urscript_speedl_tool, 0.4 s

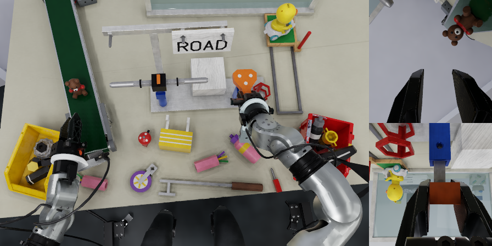R 152 706 284, -3 70 72, -100 -1 -4, 22. L -256 661 202, -4 16 99, -70 70 -14, 28. Camera 821, 0 96 28, 100 0 0

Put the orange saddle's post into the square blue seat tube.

speedl(in_tool([-0.003, -0.002, -0.002, -0.01, -0.01, 0.00]), a=5) # right
rq_move(222) # right
speedl(in_tool([0.000, 0.000, 0.000, 0.00, 0.00, 0.00]), a=5) # left
rq_move(168) # left
